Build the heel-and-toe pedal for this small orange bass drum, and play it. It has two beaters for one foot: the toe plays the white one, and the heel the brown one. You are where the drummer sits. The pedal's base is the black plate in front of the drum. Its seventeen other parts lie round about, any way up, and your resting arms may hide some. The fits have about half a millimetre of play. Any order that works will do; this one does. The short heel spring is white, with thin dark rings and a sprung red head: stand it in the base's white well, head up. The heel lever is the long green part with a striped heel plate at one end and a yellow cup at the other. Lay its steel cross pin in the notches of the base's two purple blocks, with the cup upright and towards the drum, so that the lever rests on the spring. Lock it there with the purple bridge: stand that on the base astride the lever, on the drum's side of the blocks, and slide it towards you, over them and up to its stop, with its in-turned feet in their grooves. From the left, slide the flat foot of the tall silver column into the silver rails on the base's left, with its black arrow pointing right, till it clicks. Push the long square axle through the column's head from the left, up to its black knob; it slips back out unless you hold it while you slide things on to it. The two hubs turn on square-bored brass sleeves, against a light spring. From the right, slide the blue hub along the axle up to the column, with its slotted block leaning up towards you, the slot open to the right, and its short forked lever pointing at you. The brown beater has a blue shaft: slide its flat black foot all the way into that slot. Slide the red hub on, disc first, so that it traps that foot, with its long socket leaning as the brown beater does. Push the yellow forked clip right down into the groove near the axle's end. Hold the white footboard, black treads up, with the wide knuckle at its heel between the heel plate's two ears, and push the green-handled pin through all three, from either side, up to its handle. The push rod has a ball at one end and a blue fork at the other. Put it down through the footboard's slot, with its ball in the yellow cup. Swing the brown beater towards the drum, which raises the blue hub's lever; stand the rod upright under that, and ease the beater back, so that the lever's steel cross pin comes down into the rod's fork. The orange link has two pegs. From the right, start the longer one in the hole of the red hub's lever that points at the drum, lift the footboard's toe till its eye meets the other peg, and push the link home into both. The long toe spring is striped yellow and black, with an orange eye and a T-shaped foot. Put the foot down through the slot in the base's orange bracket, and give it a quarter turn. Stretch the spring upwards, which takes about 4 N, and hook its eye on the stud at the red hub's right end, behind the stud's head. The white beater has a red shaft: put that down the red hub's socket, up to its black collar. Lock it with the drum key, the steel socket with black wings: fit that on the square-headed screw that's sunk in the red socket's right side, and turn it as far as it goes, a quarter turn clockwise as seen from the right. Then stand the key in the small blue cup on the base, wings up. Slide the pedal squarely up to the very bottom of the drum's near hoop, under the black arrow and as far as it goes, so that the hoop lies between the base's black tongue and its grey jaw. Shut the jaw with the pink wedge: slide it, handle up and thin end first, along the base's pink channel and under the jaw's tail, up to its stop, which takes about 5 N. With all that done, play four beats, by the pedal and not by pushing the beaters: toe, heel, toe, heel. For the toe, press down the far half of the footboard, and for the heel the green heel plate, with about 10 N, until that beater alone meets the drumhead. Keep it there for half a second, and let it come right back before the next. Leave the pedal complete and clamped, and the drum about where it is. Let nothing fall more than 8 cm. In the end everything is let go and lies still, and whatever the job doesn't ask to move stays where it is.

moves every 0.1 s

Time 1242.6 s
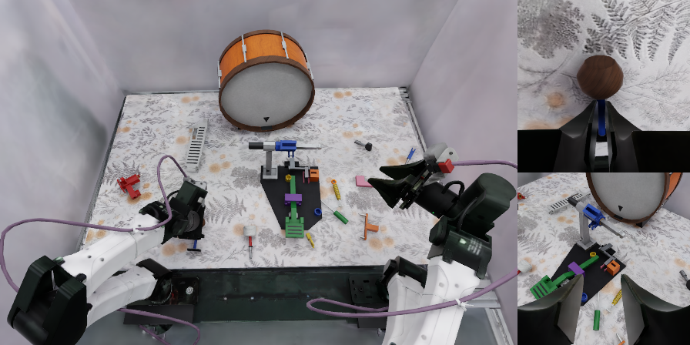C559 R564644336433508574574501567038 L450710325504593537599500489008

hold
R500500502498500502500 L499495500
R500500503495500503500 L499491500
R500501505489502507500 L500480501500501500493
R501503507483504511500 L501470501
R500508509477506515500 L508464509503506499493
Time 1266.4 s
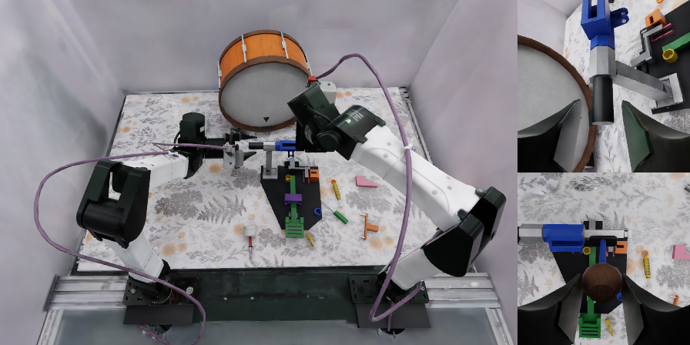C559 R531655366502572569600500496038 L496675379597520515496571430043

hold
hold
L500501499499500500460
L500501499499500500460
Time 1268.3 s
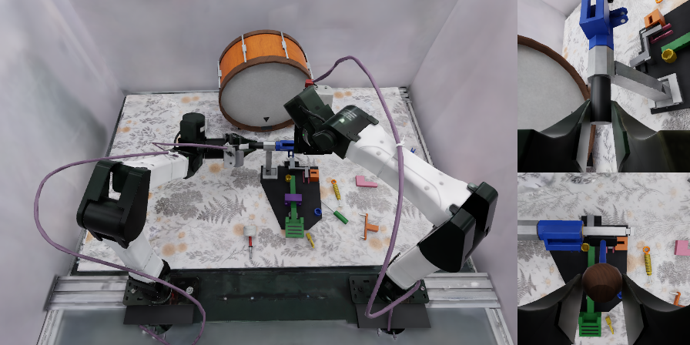C559 R531658366504575566600499495038 L496676379597521515496571430020

R494488502503500503490
R494488502503500503490
R494488502503500503490
R495489501502500503490
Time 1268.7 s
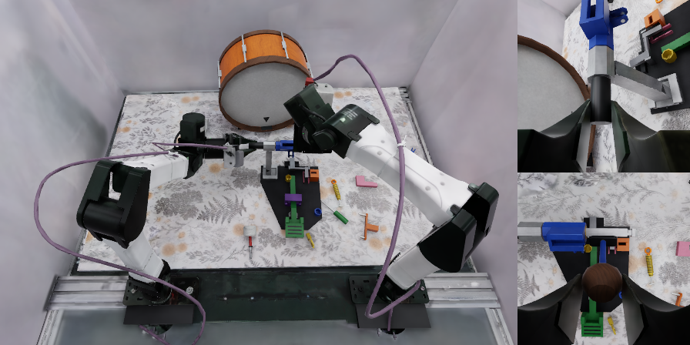C559 R530656367503574567600501495038 L496676379597521515496571430020

R497493501
R499497500
hold
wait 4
R499499500
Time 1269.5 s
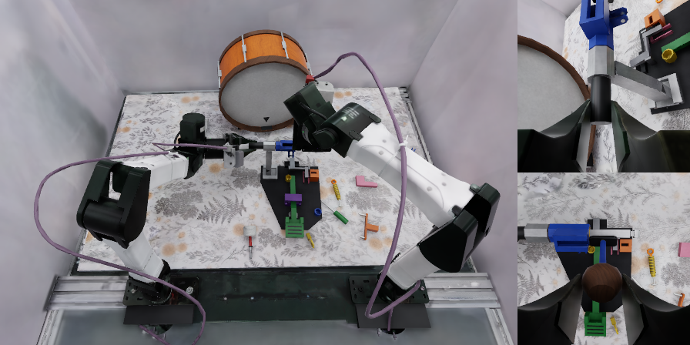C559 R529655367502573568600502495038 L496676379597521515496571430020

hold
R498499500
R497500500
R496501500
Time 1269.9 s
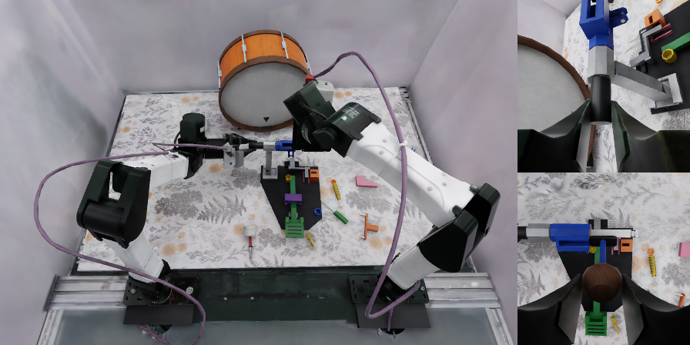C559 R529655366501573568600503495038 L496676379597520515496571430020

R497502500
R498501501
R497501501
R495501501
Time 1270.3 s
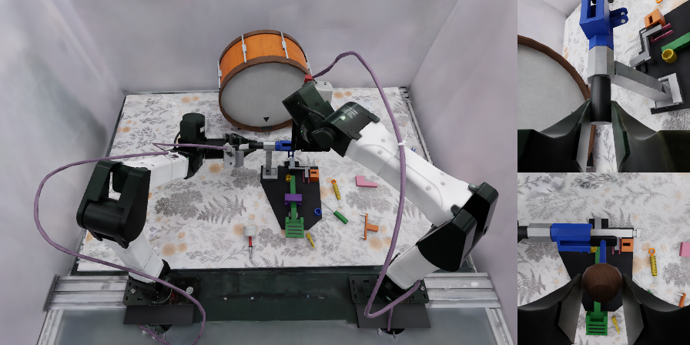C559 R528655367502574568600502495038 L496676379597521515496571430020

R493501501
R491501500
R491501500
R494501500
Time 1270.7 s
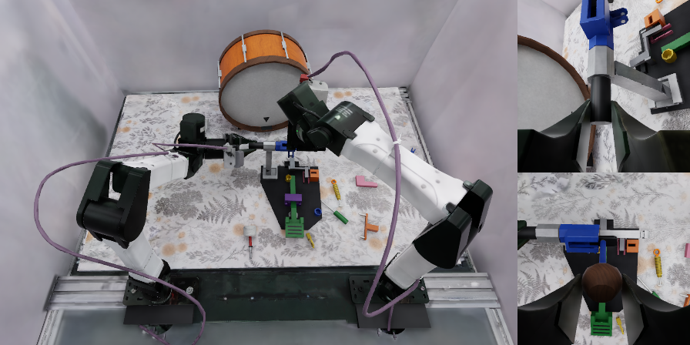C559 R525655367500573568600503496038 L496676379597521515496571430020

R495501500
R495501499
R495501499
R494501499
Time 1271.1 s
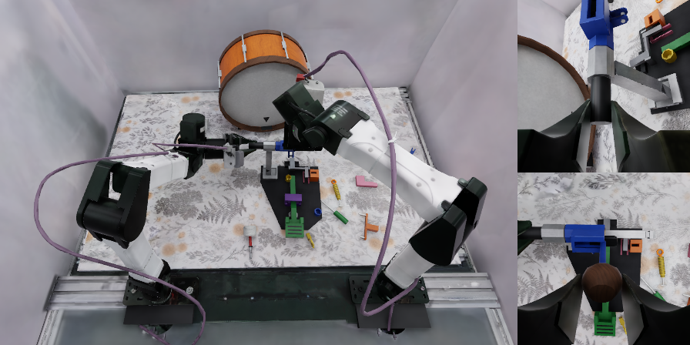C559 R524655367501574568600503496038 L496676379597521515496571430020

R493501499
R494501499
R495501499
R496501499
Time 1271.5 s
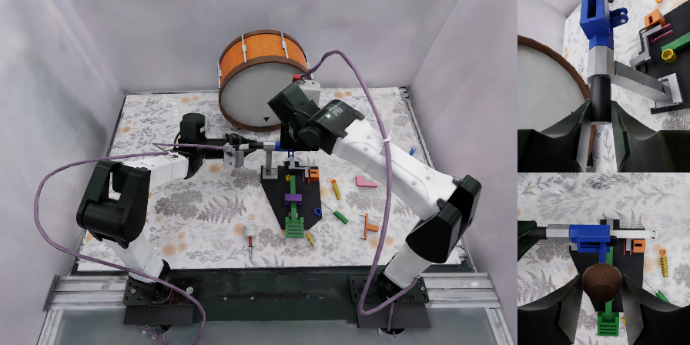C559 R522655367501573568600503495038 L496676379597521515496571430020

R498501499
R498501499
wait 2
R499500499
R498500499500499500490
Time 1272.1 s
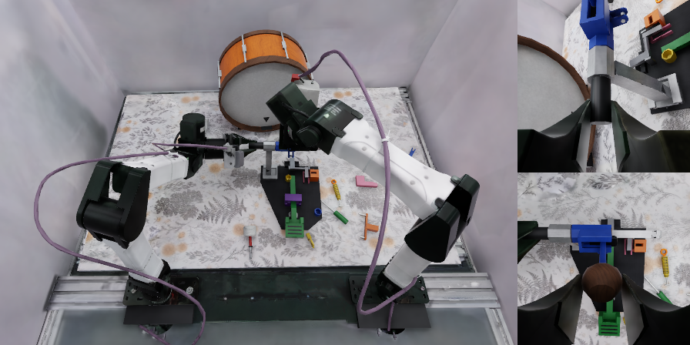C559 R521655367501573568600503495038 L496676379597521515496571430020

R496500499
R495500499
R493500499
R492500499500500500490
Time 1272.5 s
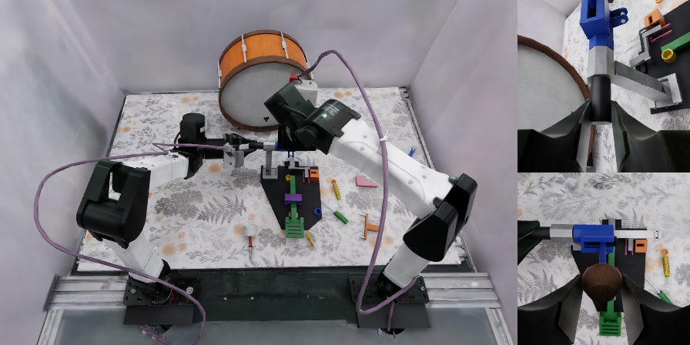C559 R520655367501573568600503496038 L496676379597521515496571430020

R493500499
R495500499
R497500499
R498500499
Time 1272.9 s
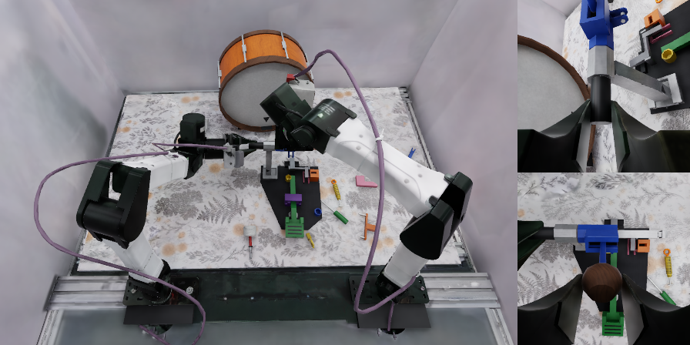C559 R519655367502573568600502495038 L496676379597521515496571430020

R498501499
R499500499
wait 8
R499501499500499500514
R499501499500499500512
R499500499500499500512
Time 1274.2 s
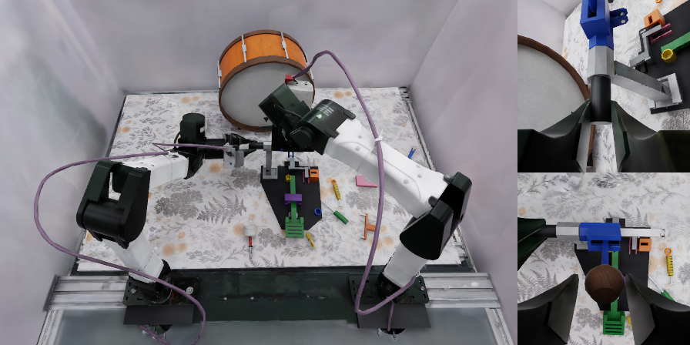C559 R517655366501574568600503496049 L496676379597521515496571430020

R502500501
R505500504
R504500503
R504500503
R503500502
R503500502
R502500502
hold
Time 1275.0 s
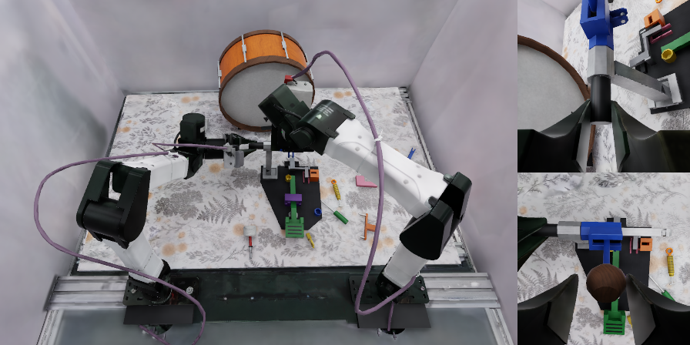C559 R517655366500574568600503496049 L496676379597521515496571430020

hold
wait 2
L500500501500500500514
L500500501500500500512
L500500500500500500512
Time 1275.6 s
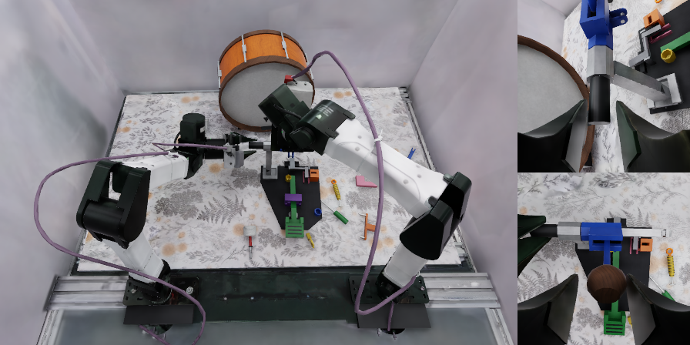C559 R517655366500573568600503496049 L496676379597521515496571429031

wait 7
R501497498 L496499500
R502495496 L493499500
R502489491 L486497498
R502484486 L479496496
R504478480 L471495498500500501500
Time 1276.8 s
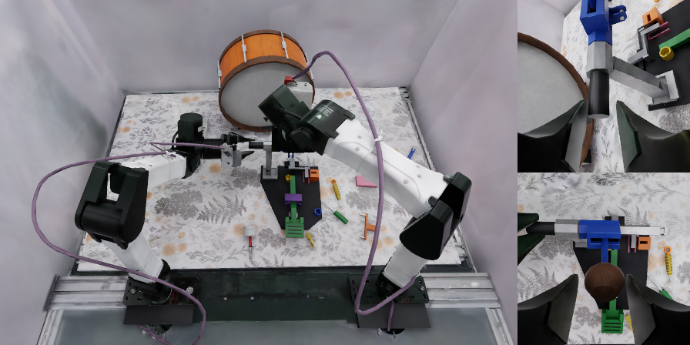C559 R518655365501574567600501497049 L493675379597521515496570429032

R502472474 L468495499500499501500
R504470465 L465501506497495504500
R508472458502502502500 L463505513495491506500
R510478467502503501500 L471503513496492505500
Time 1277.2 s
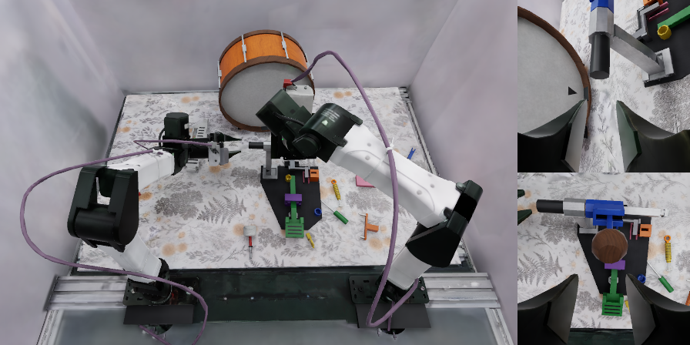C559 R517650357499574567600502500049 L484676380595524519497567426032

R512484470501504501500 L469502518496489506506
R514492473500505499500 L465505522496486508506
R512497475500504498500 L465505523496486508500
R511498478500504498500 L459507525495484510500
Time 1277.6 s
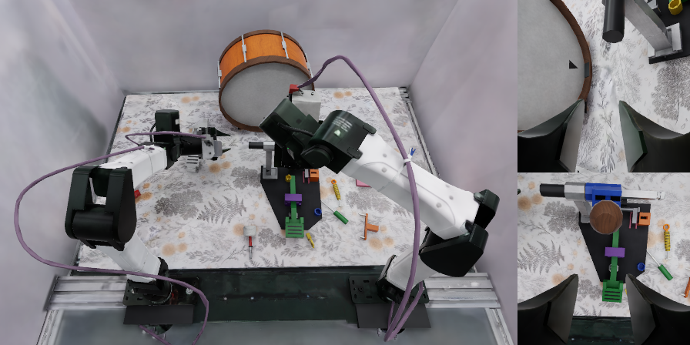C559 R518646349497574568600504500049 L476678385592530527502563422037

R511497484500504498500 L457510523494483510500
R511497489501504498500 L460512520493485510500
R510498493501503498500 L456515518492484510500
R508498494501503498500 L453516517491484511500
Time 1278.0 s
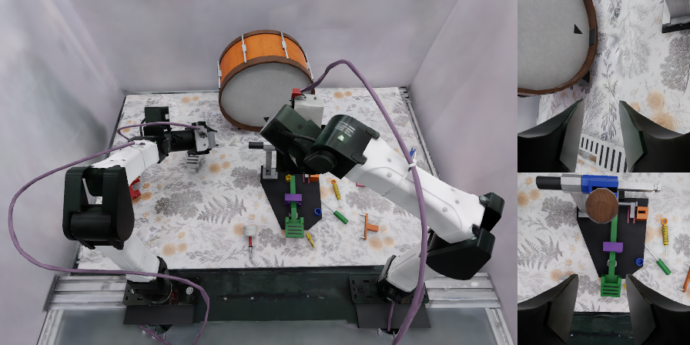C559 R519645346498574567600504499049 L464679390583539538510558419037

R507498496501503498500 L456516514491485510500
R506498496501503498500 L453517512490485511500
R506498496 L451517509489485511500
R505498496 L454516507490487511500
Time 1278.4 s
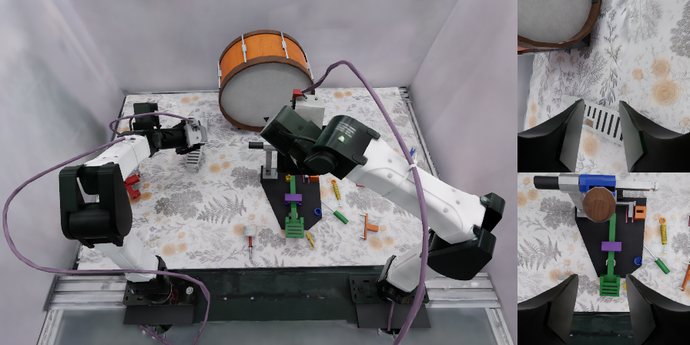C559 R520645345499574568600503498049 L452682393574550546517552416037

R505498497 L451516504490486511500
R504498499 L450517501489486511500
R502497500 L454515500489487511500
R501497500 L451514498488487511500
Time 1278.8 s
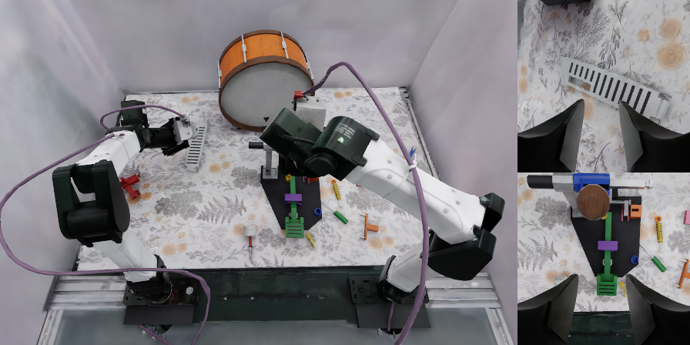C559 R521645345502574568600501496049 L440685394563560550524546414037

R500497500 L450514494488487511500
R499497500 L452513492488488510500
R498497500 L450514488487488511500
R498497500 L450513486486488511500
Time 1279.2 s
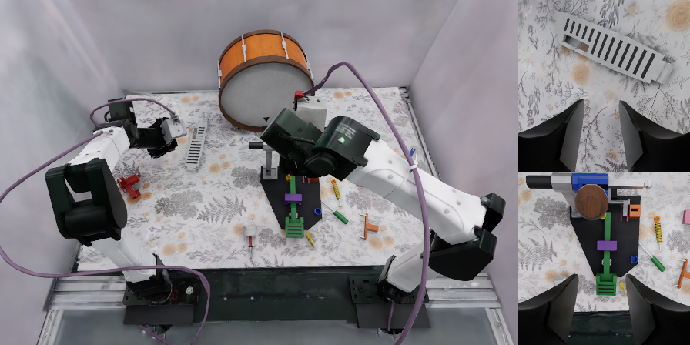C559 R521645345502574568600501496049 L429687392553568550531540413037

R498498501 L454512486487489510500
R499498501 L452511482486489510500
L452510478485489510500
L454509477485490510500
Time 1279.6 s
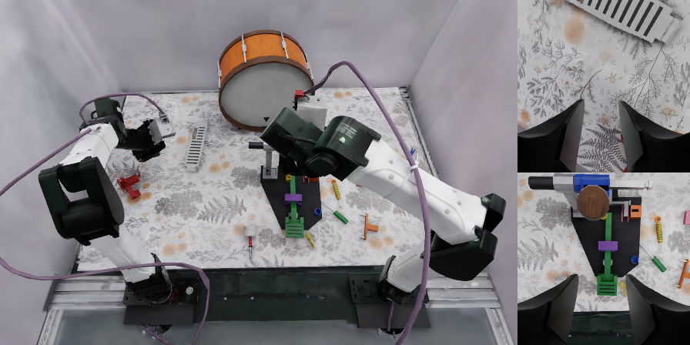C559 R521645345501573568600502496049 L415689387540579547539532413037

L454508474484491510500
L455507471483491509500
L457507470483491509500
L458506466483492508500
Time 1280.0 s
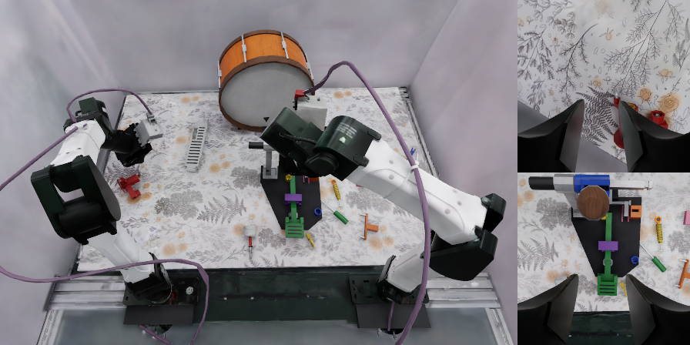C559 R521645345501573568600502496049 L403689381529587540546524414037

L462505466483493508500
L466504468484494507500
L473503474487496506500
L478503476488497505500
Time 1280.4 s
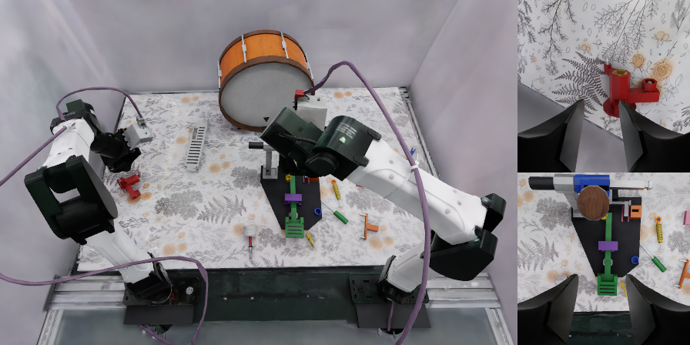C559 R521645345501573568600502496049 L395689374522592532551517415037

L481503479489498504500
L481502481490498503500
L482502483492498503500
L484502484492498503500
